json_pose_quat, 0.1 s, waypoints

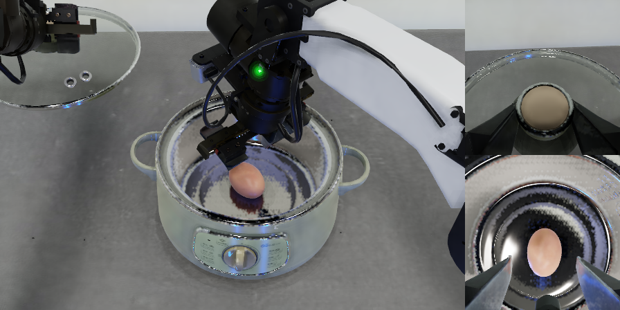R 423 1 127, 21 15 -97, 59 -81 0, 57. L 583 271 213, 84 -4 -54, -5 -100 -1, 46. Camera -42 32 617, 69 -2 -73, -2 -100 0
{"right": {"position": [0.423, 0.001, 0.127], "rotation": [0.040, -0.942, -0.308, -0.125], "gripper": 0.057}, "left": {"position": [0.583, 0.271, 0.213], "rotation": [0.008, 0.877, -0.023, 0.481], "gripper": 0.046}}

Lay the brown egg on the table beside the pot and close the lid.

{"right": {"position": [0.423, 0.002, 0.127], "rotation": [0.041, -0.942, -0.309, -0.129], "gripper": 0.058}, "left": {"position": [0.583, 0.270, 0.215], "rotation": [0.008, 0.875, -0.026, 0.484], "gripper": 0.000}}
